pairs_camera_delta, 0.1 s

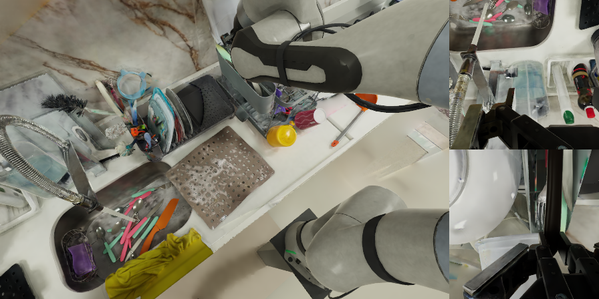R 34 -334 658, -21 -12 97, -85 52 -12, 18. L -450 237 352, -29 4 96, -83 49 -28, 88. Camera 1014, 0 -44 -90

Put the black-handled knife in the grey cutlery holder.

R: position x=+7 y=+14 z=+18 rotation rx=+1.7 ry=+0.7 rz=+0.2 grip=-18 | L: grip=+1
